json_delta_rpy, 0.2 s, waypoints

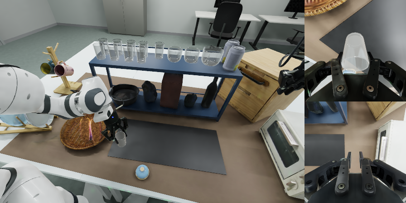R 438 -373 404, 26 2 -97, 5 -100 0, 22. L 327 252 60, -23 -37 -90, 85 -52 0, 54. Camera -36 26 700, 72 13 -68, 19 -98 2

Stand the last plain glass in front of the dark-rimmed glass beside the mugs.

{"right": {"rotation": {"roll": 0.0, "pitch": 0.0, "yaw": -0.1}}, "left": {"position": {"x": -0.2, "y": -0.1, "z": 27.8}, "rotation": {"roll": 0.1, "pitch": -0.2, "yaw": 0.0}, "grip": 0.15}}
